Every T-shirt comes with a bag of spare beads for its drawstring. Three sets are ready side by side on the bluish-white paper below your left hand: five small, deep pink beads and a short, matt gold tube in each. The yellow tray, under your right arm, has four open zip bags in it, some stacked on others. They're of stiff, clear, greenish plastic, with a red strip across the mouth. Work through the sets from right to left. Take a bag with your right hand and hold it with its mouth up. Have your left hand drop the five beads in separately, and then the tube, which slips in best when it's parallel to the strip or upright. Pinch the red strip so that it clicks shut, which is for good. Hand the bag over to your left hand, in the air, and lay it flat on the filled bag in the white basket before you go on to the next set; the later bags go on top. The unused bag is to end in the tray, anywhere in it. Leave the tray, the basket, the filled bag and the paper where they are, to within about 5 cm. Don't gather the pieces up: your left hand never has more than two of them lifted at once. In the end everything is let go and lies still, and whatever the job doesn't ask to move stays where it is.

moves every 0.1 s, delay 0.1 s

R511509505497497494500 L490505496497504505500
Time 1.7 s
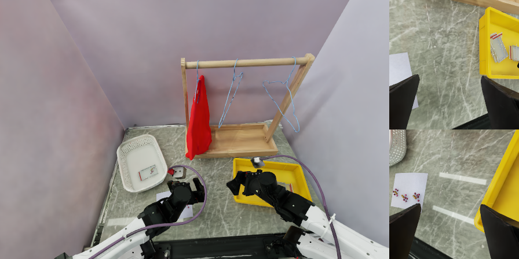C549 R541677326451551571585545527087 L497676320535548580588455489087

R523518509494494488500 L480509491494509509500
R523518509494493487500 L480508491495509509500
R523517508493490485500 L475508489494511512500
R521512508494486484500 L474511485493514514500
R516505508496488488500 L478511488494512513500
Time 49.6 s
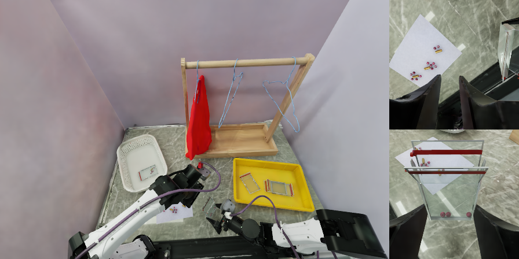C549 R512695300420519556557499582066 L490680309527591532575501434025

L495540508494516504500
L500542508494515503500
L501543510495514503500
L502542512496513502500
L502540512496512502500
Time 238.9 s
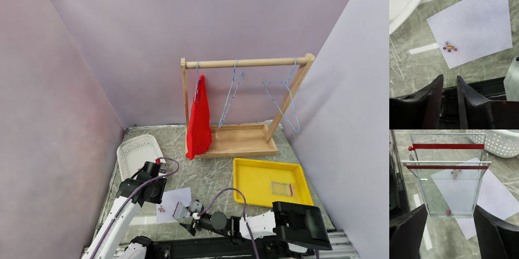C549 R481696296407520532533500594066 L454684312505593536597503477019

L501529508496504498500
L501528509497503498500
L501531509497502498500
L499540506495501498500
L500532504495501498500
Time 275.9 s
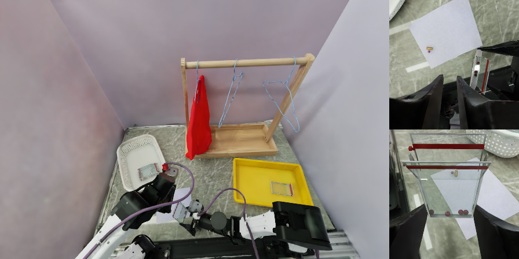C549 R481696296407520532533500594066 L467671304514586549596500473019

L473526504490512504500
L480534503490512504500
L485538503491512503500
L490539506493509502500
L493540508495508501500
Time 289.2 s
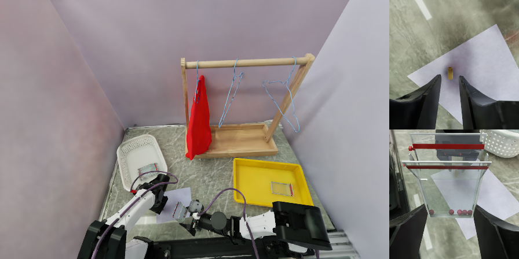C549 R481696296407520532533500594066 L450716309471595513541500591025

L500508502
L500509501
L500509501
L500506504
L501503506503500500500
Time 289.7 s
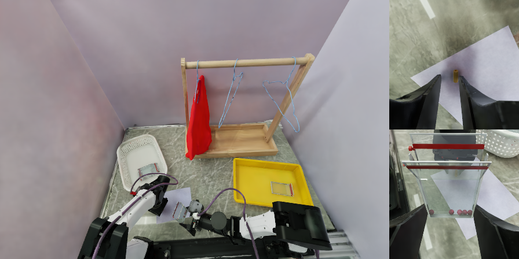C549 R481696296407520532533500594066 L449719307470595509540503592025

L501502507503500500500
L501502506
L501501506
L501501506
L501501505
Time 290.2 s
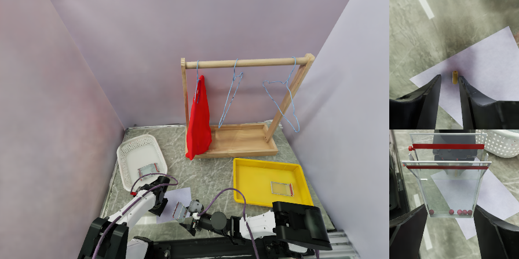C549 R481696296407520532533500594066 L449719308471595510540502592025

L501501504
L500500502
hold
hold
hold
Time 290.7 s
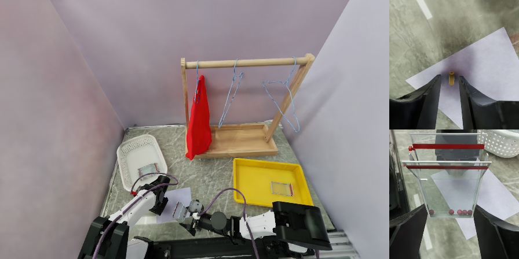C549 R481696296407520532533500594066 L449720309471595512540501592025

L500499500500500500475
L500500500500500500475
L500500500500500500485
L500500500500500500495
L500500500500500500495
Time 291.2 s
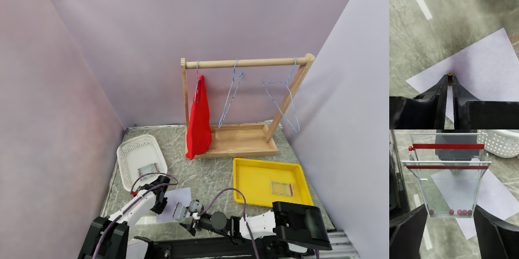C549 R481696296407520532533500594066 L449719309471595512539501592006

L500500500500500500495
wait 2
L501480500501507501495
L502460500501515501495
L503448501502522502495
L504444500502526502495
L503451492499528504495
L501457487496530505495
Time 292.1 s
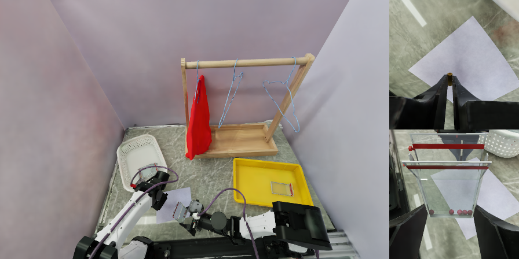C549 R481696296407520532533500594066 L451706312473594523554494584006

L502457488496530505495
L502455490498530505495
L504455491499530504495
L504455491499531503495
L505457490499531503495
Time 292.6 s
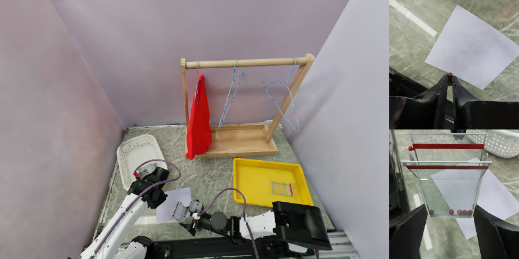C549 R481696296407520532533500594066 L453690310477592531578498562006

L507458490499531502495
L511462488499532502495
L514464488499532501495
L518469486500532500495
L520471486500531500495
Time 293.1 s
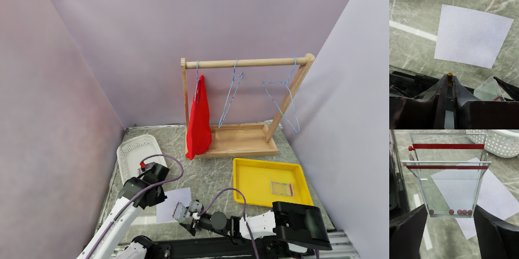C549 R481696296407520532533500594066 L457675308486591539595501532006

L525479483501531499495
L530484482501530499495
L533491482501528498495
L532494484501525498495
L528495487502520497495
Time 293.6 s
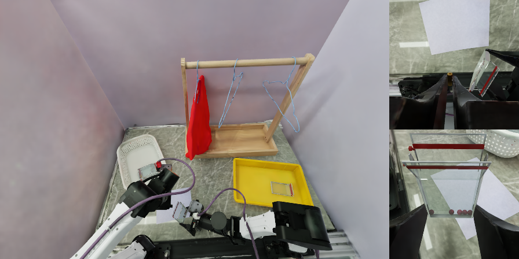C549 R481696296407520532533500594066 L467671302499591542600503496006

L524497491502516496495
L521498494502513496495
L518499496502511496495
L517501497502510496495
L515502498501509497495
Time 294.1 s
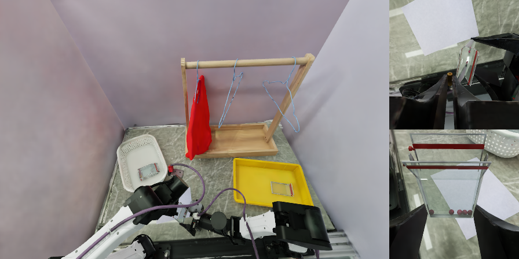C549 R481696296407520532533500594066 L473670299507590543598503479006

L514502498501509497495
L514502498501509496495
L515503498501509496495
L513502498501507496495
L511500499501506496495
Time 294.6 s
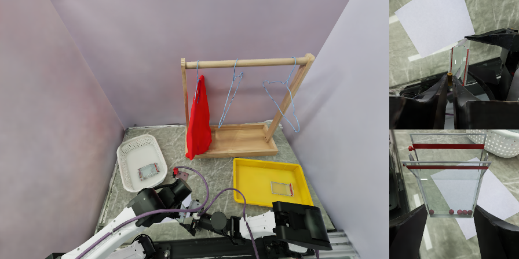C549 R481696296407520532533500594066 L476672298510590543596503472006

L509499500501505496495
L507499501500504497495
L507499500500503497495
L507498500500503496495
L506498500500503497495
